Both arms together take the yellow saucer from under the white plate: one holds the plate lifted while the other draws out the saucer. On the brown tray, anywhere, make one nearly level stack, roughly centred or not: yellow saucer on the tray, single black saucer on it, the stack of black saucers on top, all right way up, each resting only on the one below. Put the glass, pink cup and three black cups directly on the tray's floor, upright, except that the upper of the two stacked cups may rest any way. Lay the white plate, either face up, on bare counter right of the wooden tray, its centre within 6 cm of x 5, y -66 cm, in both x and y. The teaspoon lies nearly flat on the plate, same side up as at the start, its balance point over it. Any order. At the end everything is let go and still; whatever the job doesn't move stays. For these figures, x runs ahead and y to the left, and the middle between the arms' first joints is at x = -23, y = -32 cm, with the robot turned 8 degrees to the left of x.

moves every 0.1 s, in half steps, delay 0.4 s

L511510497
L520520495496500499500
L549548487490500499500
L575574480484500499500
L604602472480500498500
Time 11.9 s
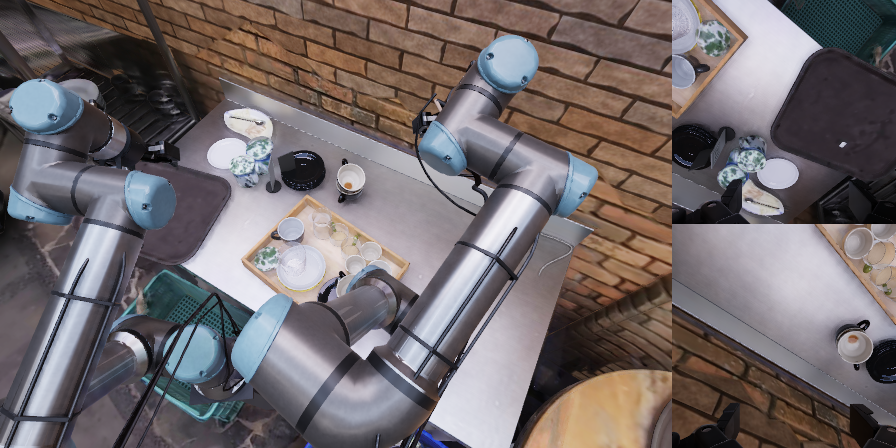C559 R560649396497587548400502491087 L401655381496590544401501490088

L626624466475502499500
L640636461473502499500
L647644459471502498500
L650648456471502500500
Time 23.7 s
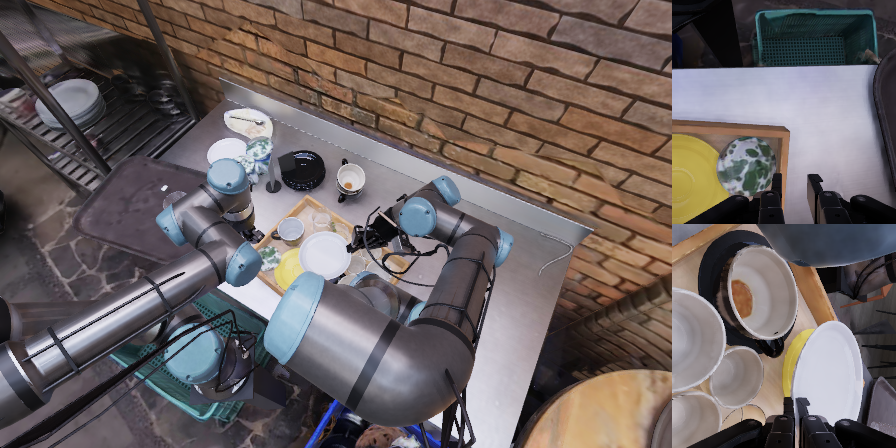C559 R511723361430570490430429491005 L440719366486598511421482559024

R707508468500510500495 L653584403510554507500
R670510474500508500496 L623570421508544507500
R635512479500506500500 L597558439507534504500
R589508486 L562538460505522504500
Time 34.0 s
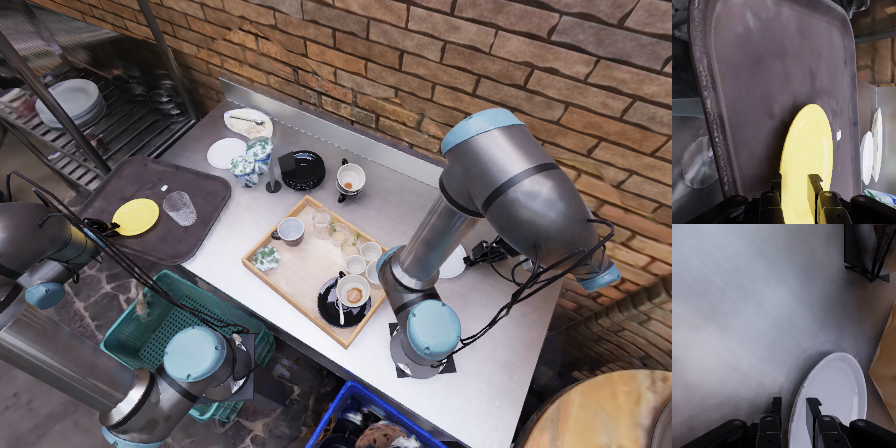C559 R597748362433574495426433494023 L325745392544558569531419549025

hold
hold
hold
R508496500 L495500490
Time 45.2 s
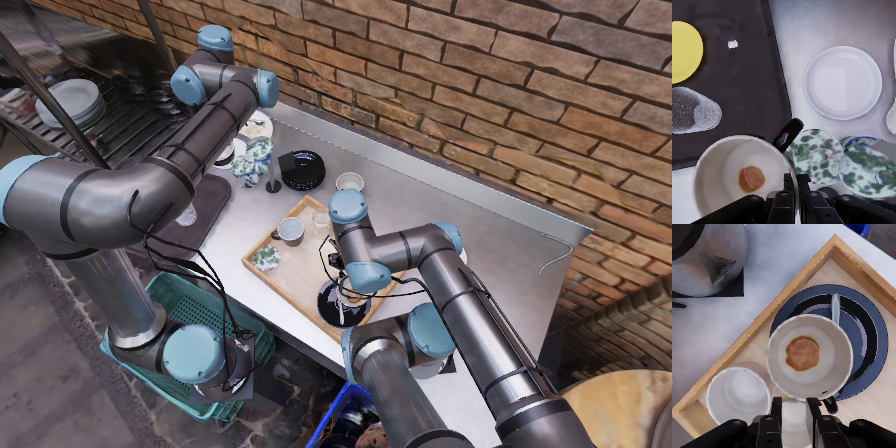C559 R511724343511599502401511492023 L416699439483598495551514585006

R490504491 L316636497488500492495
R495502496 L355640498490500493495
L392644498493500494495
L434626498
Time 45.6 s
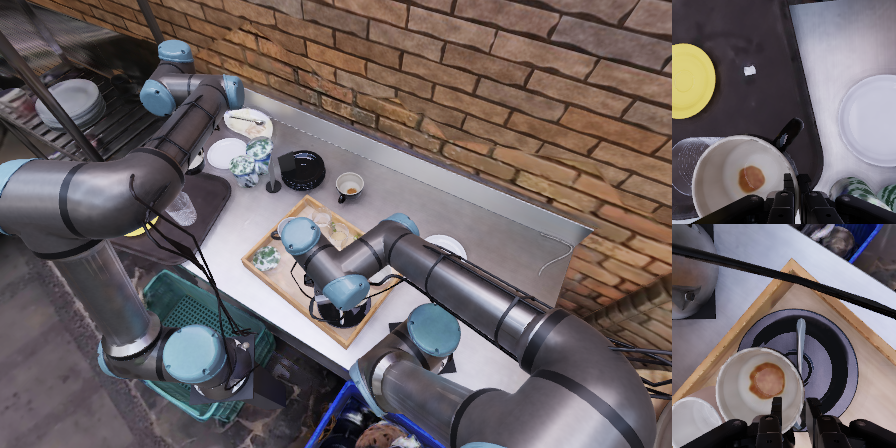C559 R501728335521598504403522493023 L391711439486598489552517583006

L464608496
L480584496
L490566497
L495544496
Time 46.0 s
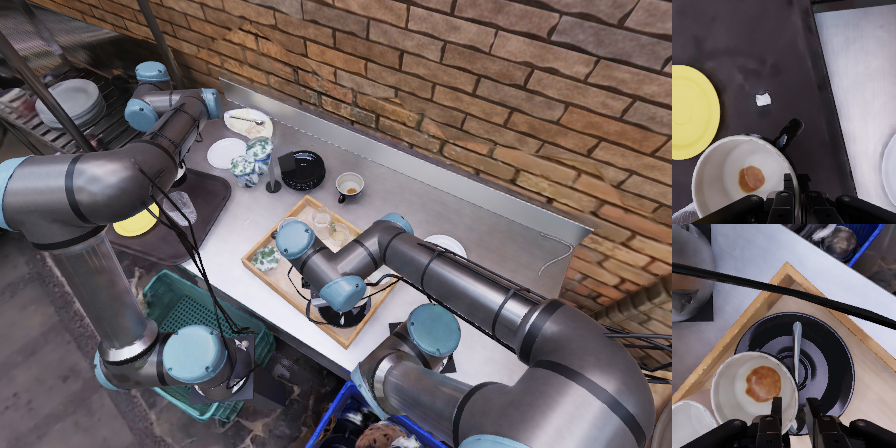C559 R500729334523597505403523493023 L373727439489598485553519583006

L499530498
L499518498500500500521
L499510498500500500521
L499506498500500500521
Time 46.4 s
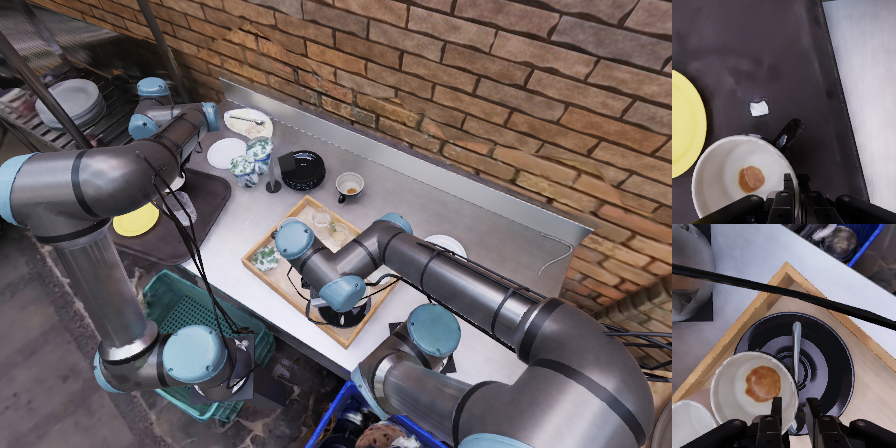C559 R500729334523597505403523493023 L369738439490598484553519583006

L499504498498500499521
L501504498498500499516
L501504498
hold
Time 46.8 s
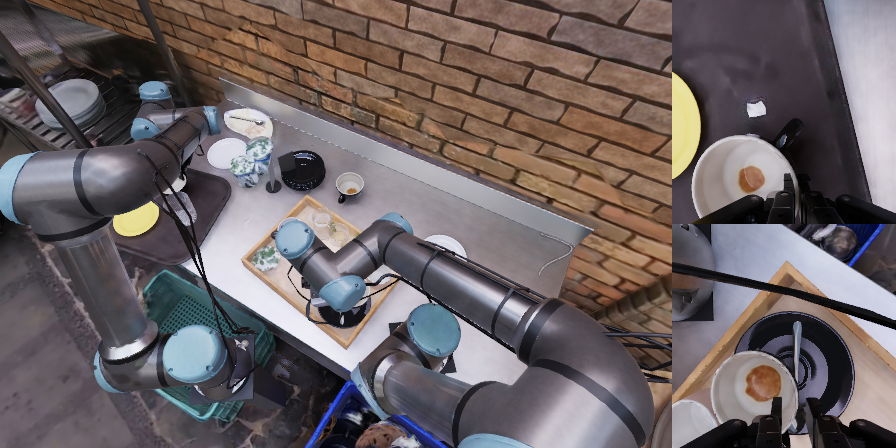C559 R500729335523597505403523493023 L369740439490598485553518583008

hold
hold
hold
R501508498 L501482502
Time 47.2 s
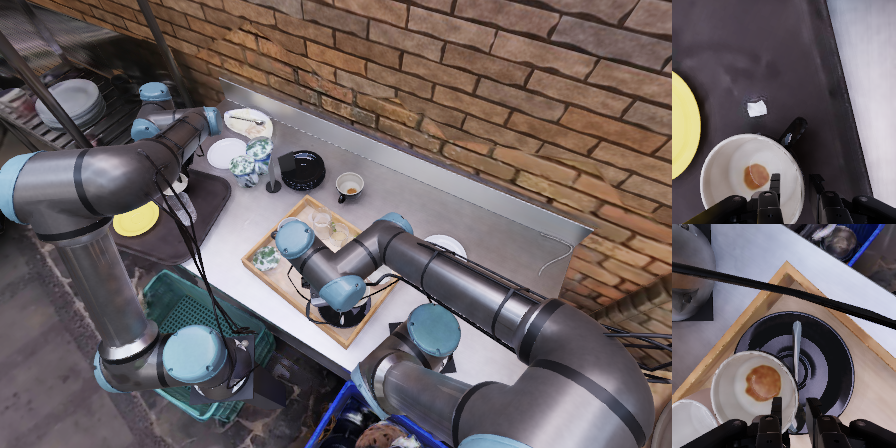C559 R500729335523597505403523493023 L369741438490598484553519583027

R502518499 L503468505
R502528499 L507436510
R502536499 L510406515
R506540502 L531366509504500499500
R508542502 L551336498507500498500
R508540502 L571316485509500496500
R508538502 L584304474512500495500
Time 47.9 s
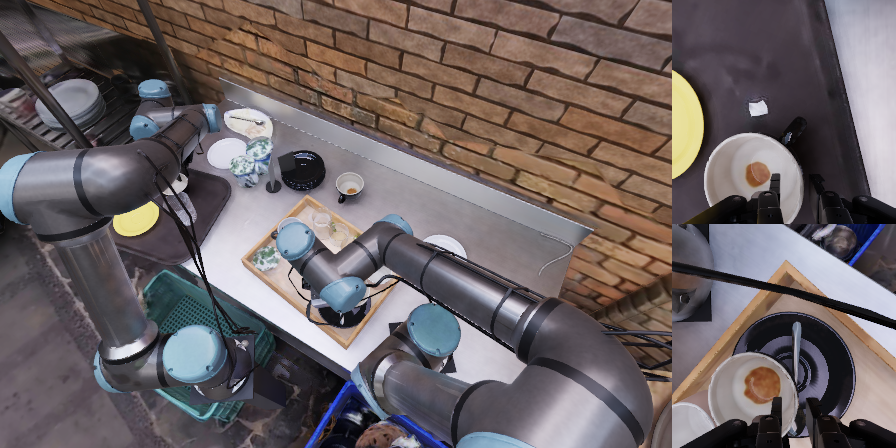C559 R500730334523597505403523493023 L369738439490598483553519582027

R506528502 L592298468512500493500
R504518501 L598296464513500491500
R504510501500500500478 L601296461513500491500
R502504501500500500478 L601296461513500491500
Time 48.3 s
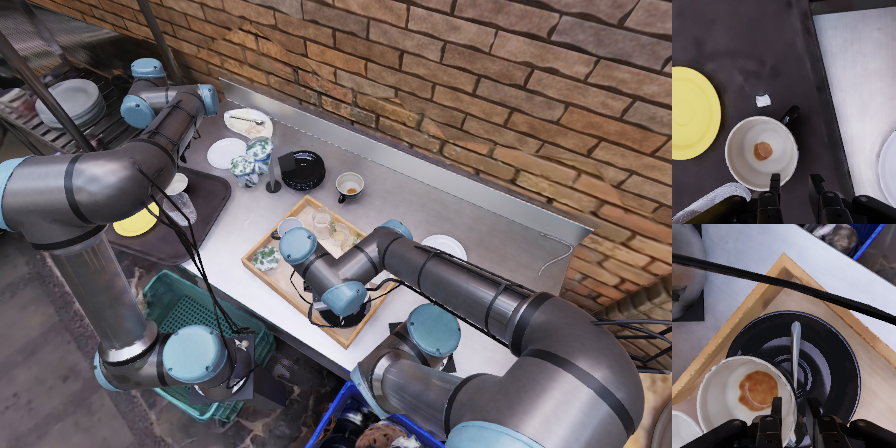C559 R500735334523597505403523493023 L374720439491598485553517583027

R502500501500500500478 L602296459515500492500
L602296459515500492500
R499488502500500500487 L597304459513500491500
R498476501500500500493 L595312461512500493500
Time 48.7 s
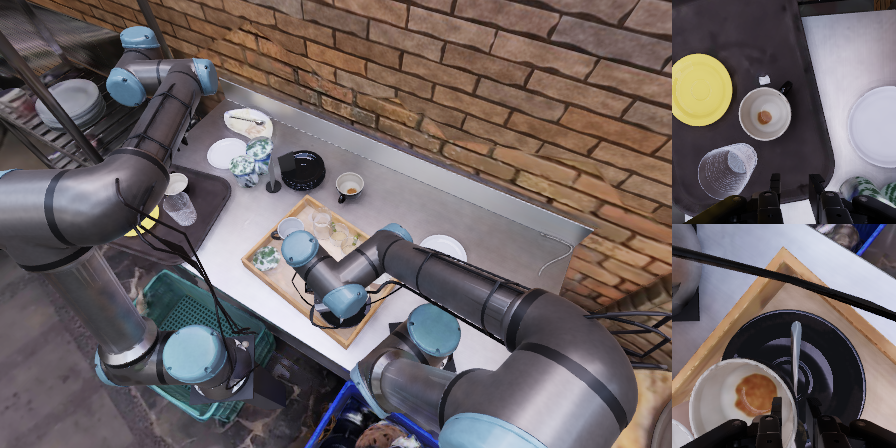C559 R501738334523597505403523493023 L386696436494599490554511583027

R495456503500500500493 L576346468510500495500
R491440504502500501493 L560378474507500496500
R482418503 L539420482505500497500
R478400504 L524450488
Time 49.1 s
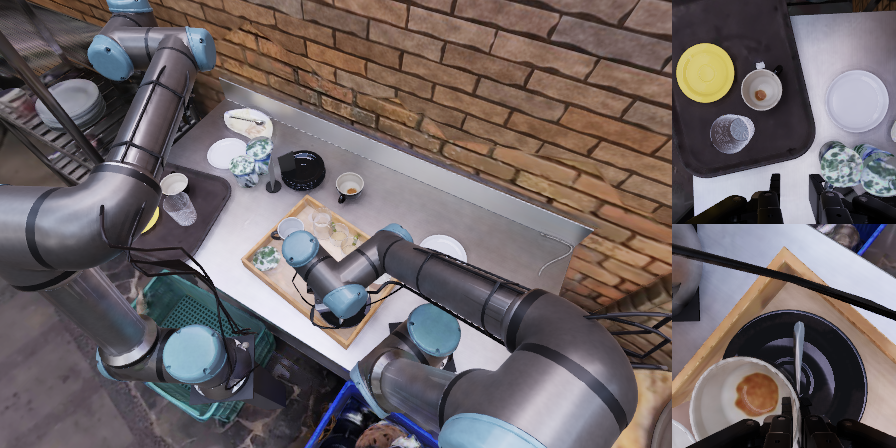C559 R501738334523597505403523493008 L398672431497600496554505584027

R478404504 L512472493
R480414503 L507486496
R485440502 L505492497
R489462501 L502494499
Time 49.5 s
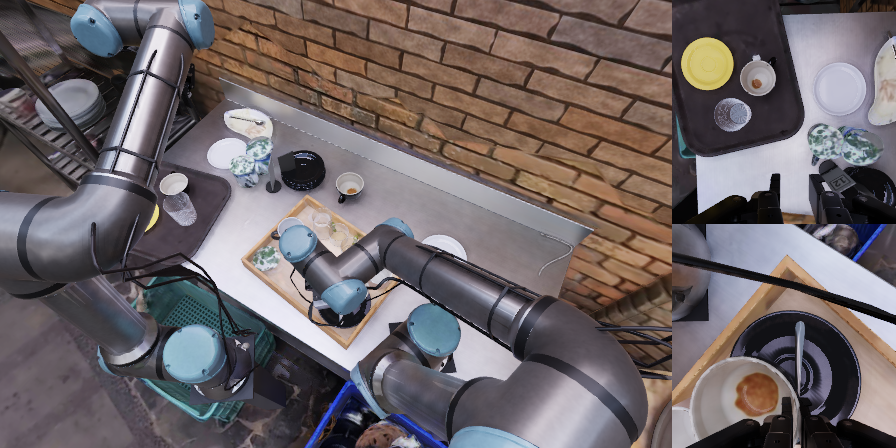C559 R500732335523597505403523493008 L406657428499600499554501584027

R494478500 L502496499
R496488501
R498492501
R498496501
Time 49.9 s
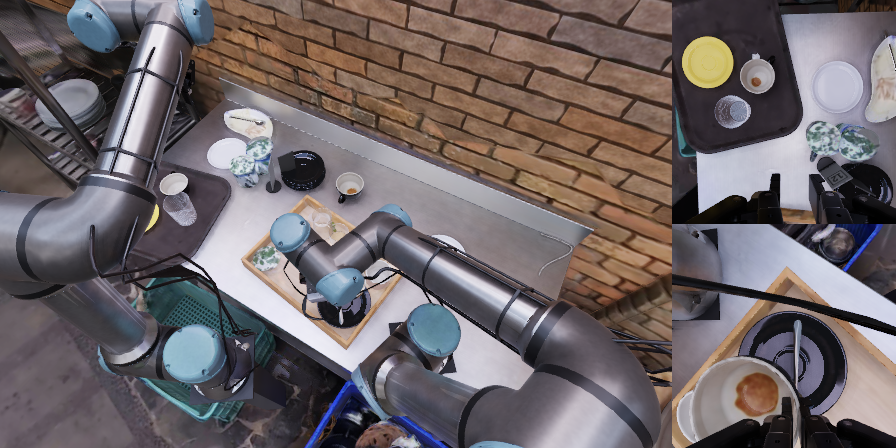C559 R498722335523597505403523493008 L407655427500600499554501584027

hold
hold
hold
hold
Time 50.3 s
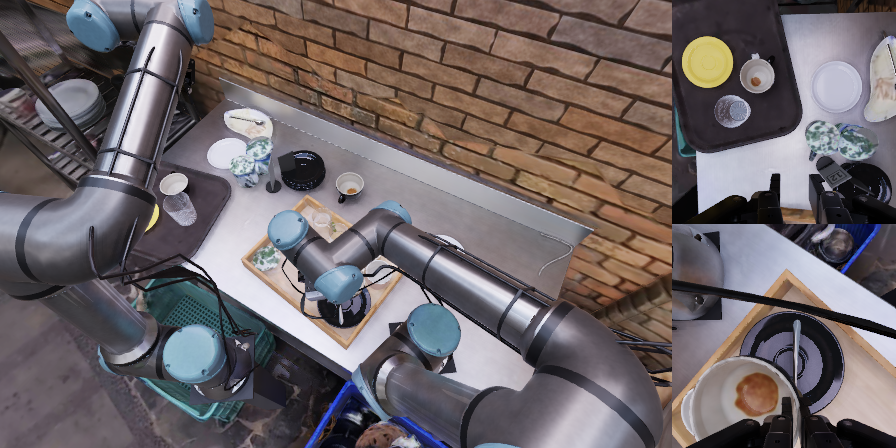C559 R498720335523597505403523493008 L407654427500600500554500584027

R486502504
R471502508500498500493
R428504519498494501493
R389506530498490501493
R348508541498486501493
R319510550498484501493
R299510554498482501493
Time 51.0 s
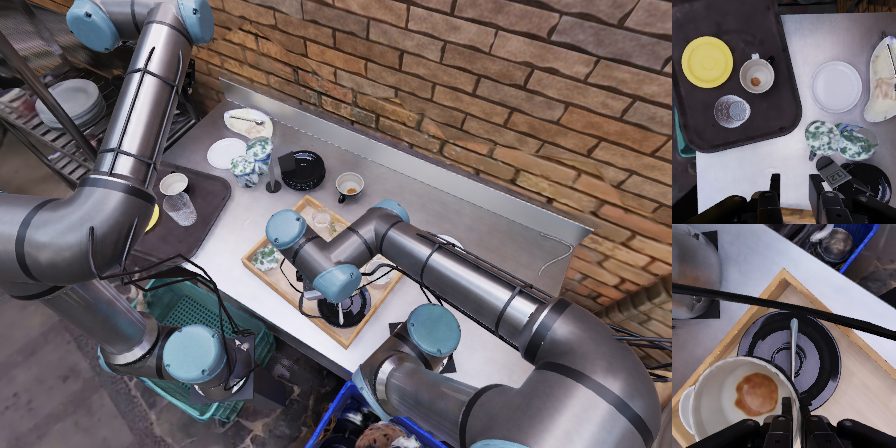C559 R496719336523597505403523493008 L407654427500600500554500584027

R288512557498482501493
R283512558499482502493
R281514559499482502493
R281514559499482502493
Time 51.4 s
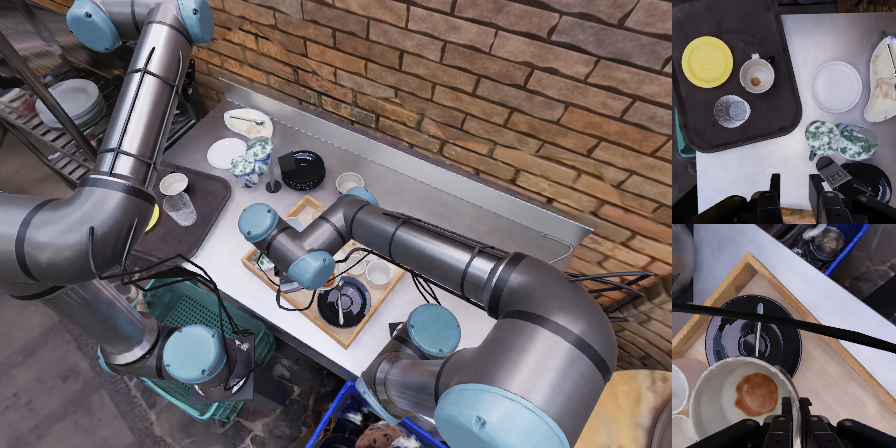C559 R480720340522597506403522488008 L407654427500600500554500584027

R281514559498482501493
R281514559498482501493
R281514559498480499493
R281514559498480499493
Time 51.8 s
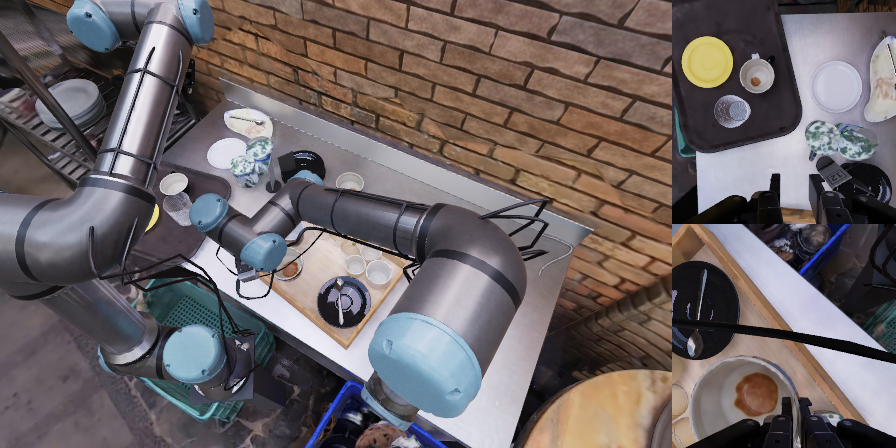C559 R454721347521598507404522480008 L407654427500600500554500584027

R281514559498480499493
R281514559498480501493
R281514559498482501493
R281514557498482501493
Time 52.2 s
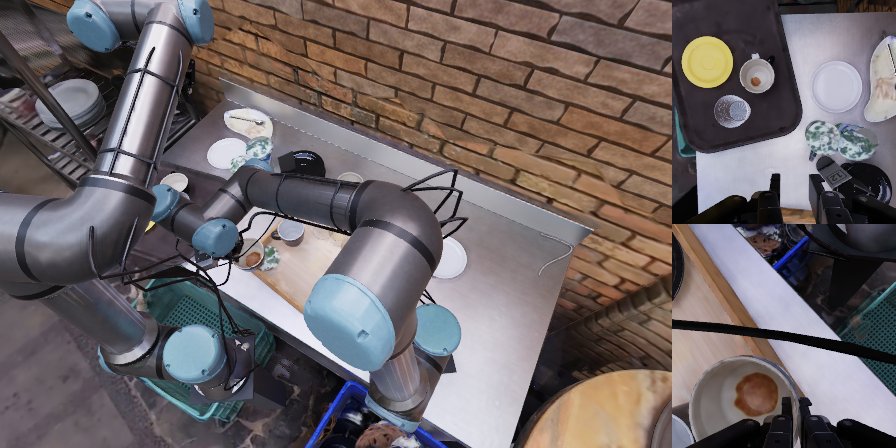C559 R427722355519598507406521473007 L407654427500600500554500584027

R283514558498482501493
R295522555498482499493
R306530552498482499493
R353556539498486499493
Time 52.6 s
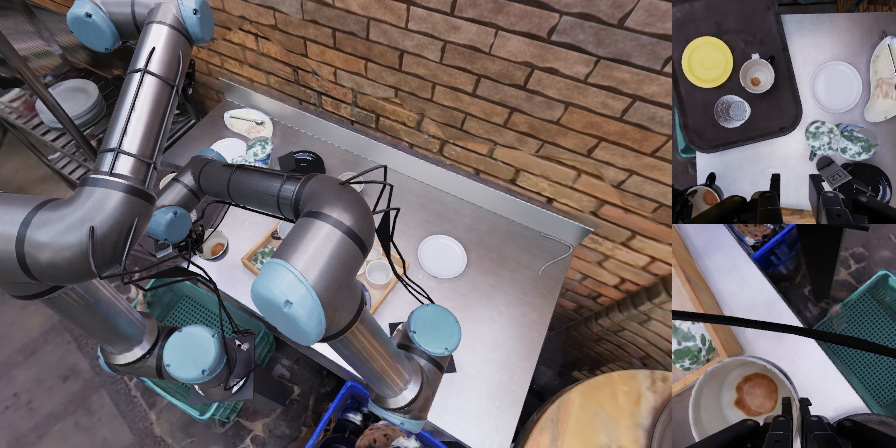C559 R401723362518598508409520465007 L407654427500600500554500584027

R397580526498490499493
R439586516
R469582508
R484568504
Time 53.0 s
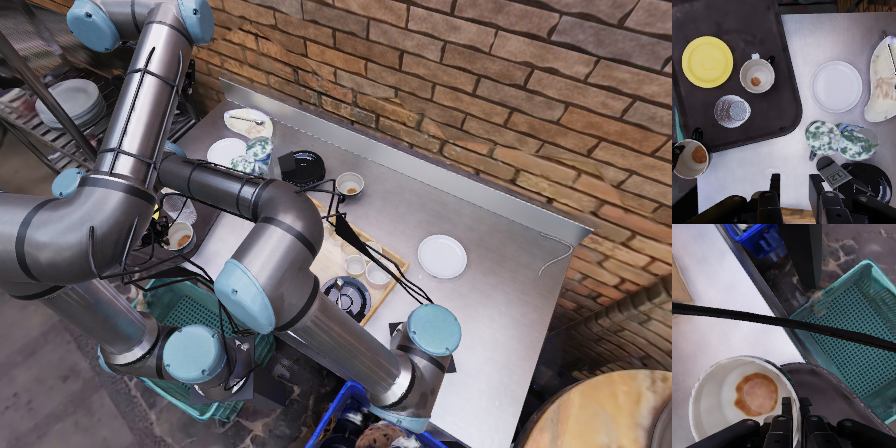C559 R373726370517598509412520457007 L407654427500600500554501584027

R493556502
R498540501
R500528500
R502516499500500500519
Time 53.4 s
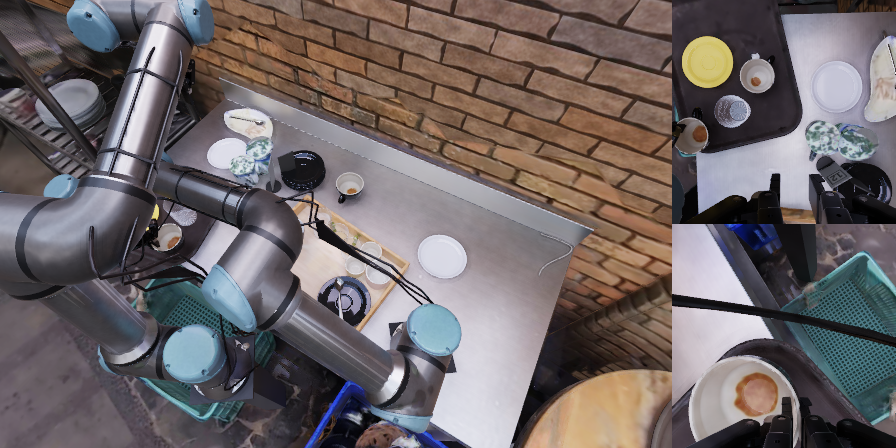C559 R366735372517598509413519455007 L407654427500600500554501584027

R502508499500500500519
R502506499500500500519
R502502499500500500519
R500498500500500500514
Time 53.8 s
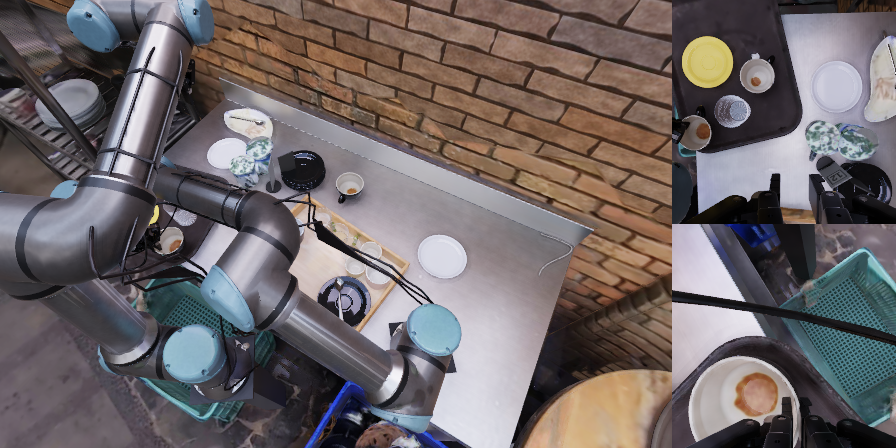C559 R365740372517598509413519455007 L407654427500600500554501584027

hold
R500496500
R500496500
R500496500
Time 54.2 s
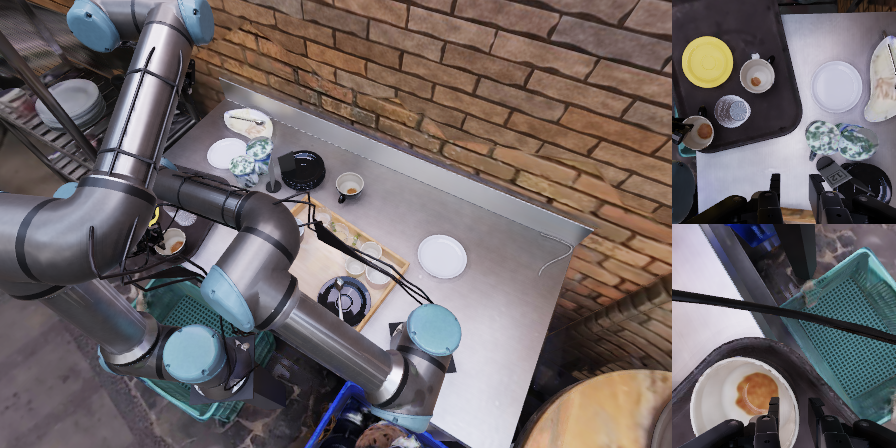C559 R365741372517598509413519455027 L407654427500600500554501584027

hold
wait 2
R496486499
R494470498
R489440495
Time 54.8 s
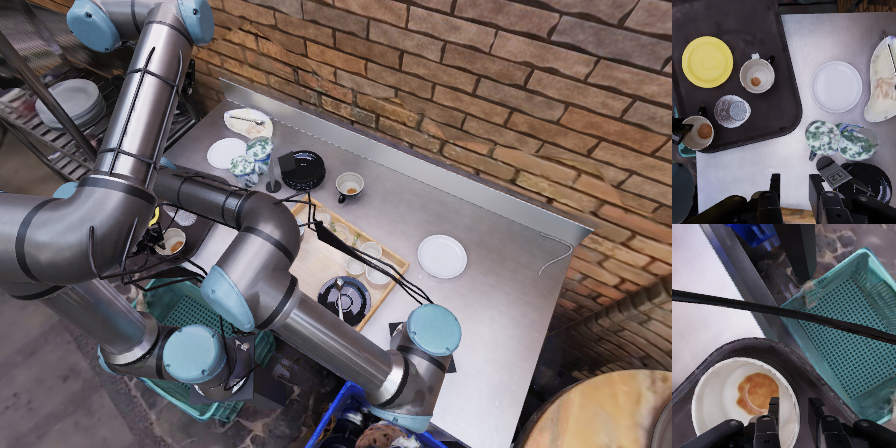C559 R365740372517598509413519455027 L407654427500600500554500584027

R486416492
R511412484500502500500
R540416478499504502500
R593438467499508504500 L512508501
R639458457496512505500 L522518502
R678474452496516505500 L558542507
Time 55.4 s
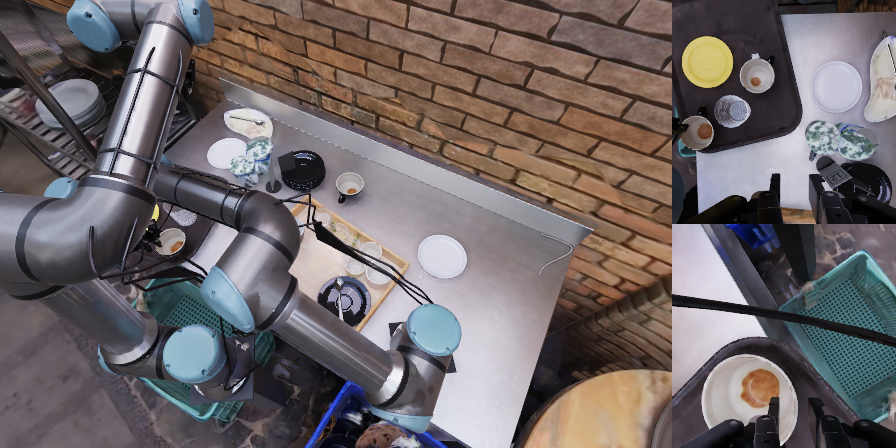C559 R364734371517598509413519455027 L407654427500600500554500584027

R703484446496518507500 L589566509498500501500
R717490442496518507500 L623590513495500503500
R722494439496518507500 L646608515493500504500
R724498438498518508500 L661620518493500504500
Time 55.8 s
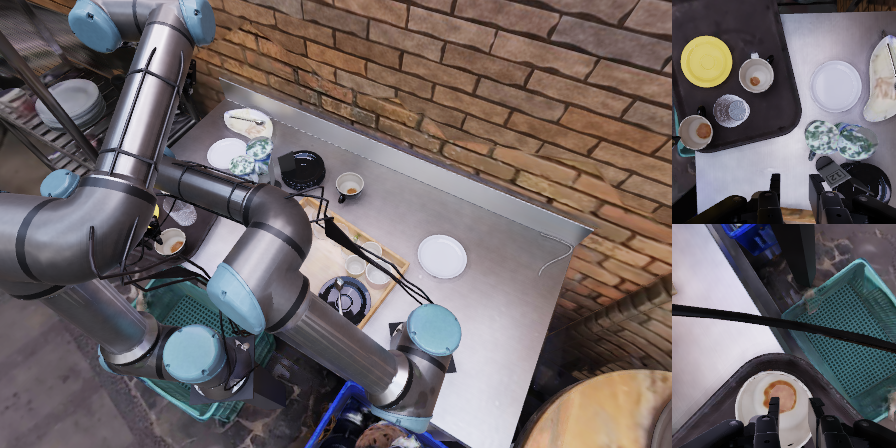C559 R373726368516598508411518457027 L408655428500600500554500584027

R725500436498518508500 L672628518492500506500
R727502437498518508500 L676632518492500506500
R727504437498520508500 L678632518492500506500
R727508437497520510500 L680634517492500506500
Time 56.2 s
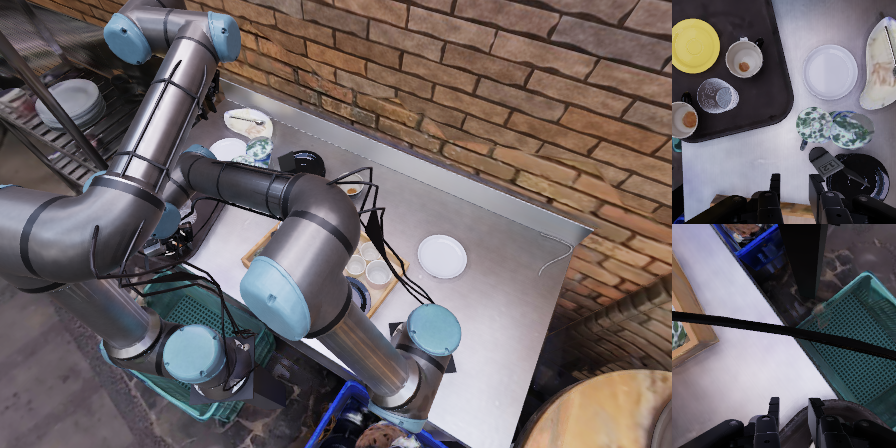C559 R401723360513599505408514465027 L424666429499600498554502584027

R724512438497520510500 L680634517492500506500
R724520438497518510500 L680634517492500506500
R722526437498518508500 L680634517492500506500
R720538437498518508500 L680634517493500504500
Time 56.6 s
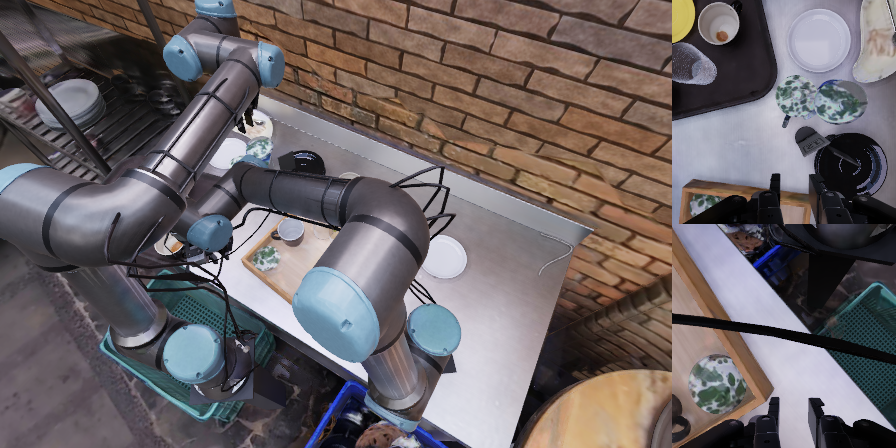C559 R425723354511599503405511471027 L442679432497600495554506584027

R718546436498518508500 L680634517493500504500
R716560438498518508500 L680632519493500504500
R713570439498518508500 L680634519493500504500
R702574442498516508500 L680634519493500504500
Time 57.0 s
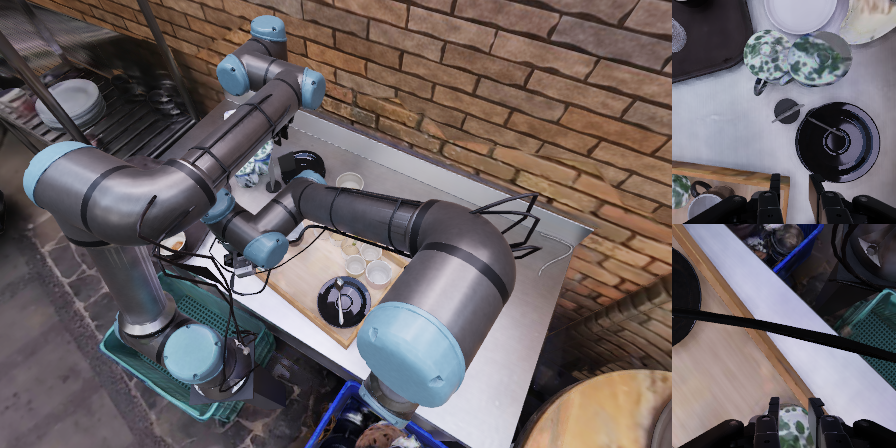C559 R452724347507600502403507478027 L463695434494600492554510584027

R691576445500516508500 L682634517492500506500
R655566453500512506500 L674628517493500504500
R621554462499510504500 L665622514493500504500
R579538473499508502500 L634600512493500504500
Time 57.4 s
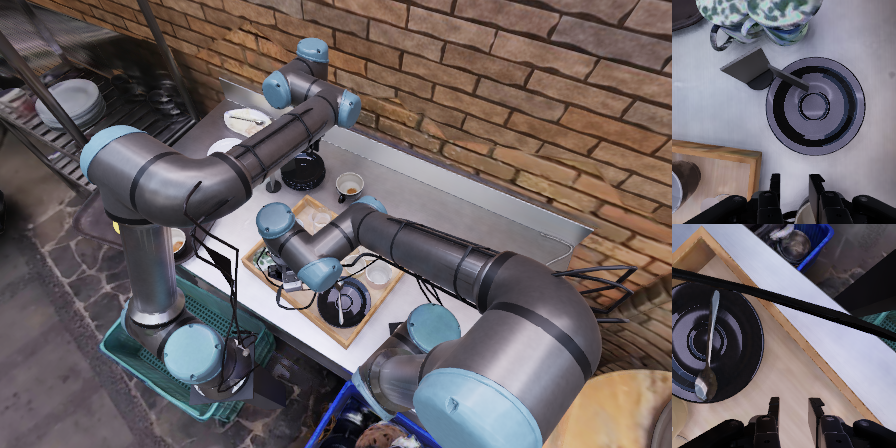C559 R478730340504600500401504486027 L485711437492599489554513583027

R547524482 L605578510495500503500
R524514490 L569552505
R512508495 L541532502
R505506497 L523518500
